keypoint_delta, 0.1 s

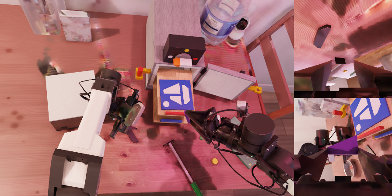R 214 610 210, -71 46 53, 46 88 -15, 56. L 82 770 244, 63 77 -10, 44 -24 86, 41. Camera 847, 14 91 39, 99 -15 0

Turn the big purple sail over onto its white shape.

R491495510517539501529508510 L508504504481519457465507475
